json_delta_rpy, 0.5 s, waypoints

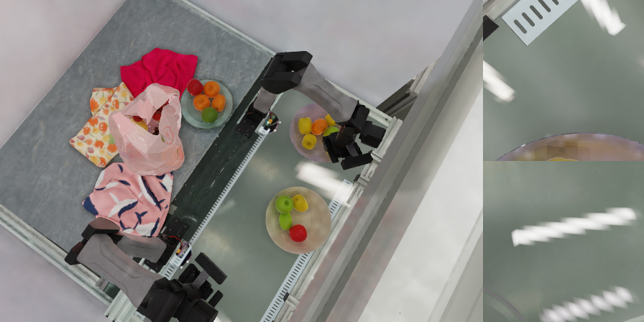R 193 -353 202, 25 -5 -97, 96 -10 26, 74. L 316 332 72, 23 -21 -95, -67 -75 1, 48. Camera 170 -58 1053, -10 16 -98, 84 55 0

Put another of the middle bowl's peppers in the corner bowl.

{"right": {"position": {"x": 0.0, "y": -0.2, "z": 0.0}, "rotation": {"roll": -0.1, "pitch": 0.0, "yaw": -0.1}}, "left": {"position": {"x": 6.2, "y": 0.8, "z": -6.4}, "rotation": {"roll": 1.0, "pitch": -0.2, "yaw": 0.5}, "grip": 0.55}}
